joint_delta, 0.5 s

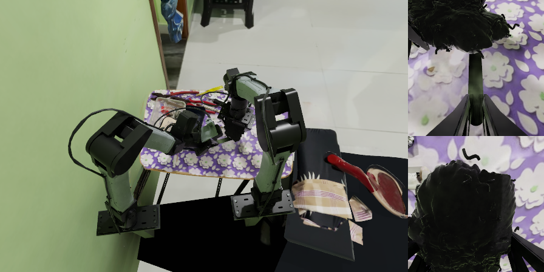R joints 8 102 67 -56 0 39, 301 -184 48, -2 0 -100, -51 -86 1, 84. L joints -42 107 41 21 26 26, 257 -97 14, 18 -75 -64, -98 -20 -3, 17. Camera -184 -27 875, 48 -3 -88, -11 -99 -2

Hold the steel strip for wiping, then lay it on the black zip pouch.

R544464421549504557460 L458468426583396382483
